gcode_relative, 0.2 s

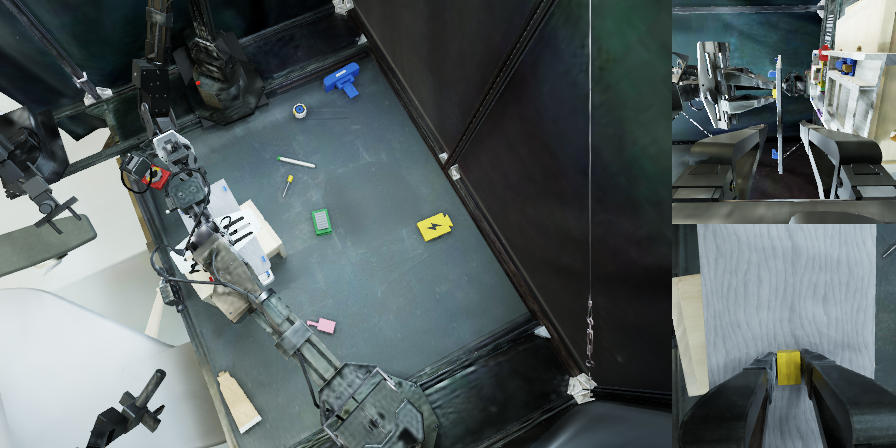R -135 -2 243, -3 43 -90, 100 8 0, 14. L -138 112 223, 6 -100 -3, 1 3 -100, 30. Camera -40 -298 1037, 13 27 -95, 90 -44 0

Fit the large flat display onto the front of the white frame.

T1 G91 G1 X0.0 Y0.0 Z0.0 A0.0 B0.0 C0.0 S0.0
T2 G91 G1 X0.5 Y-2.4 Z0.1 A0.0 B0.0 C0.0 S30.3
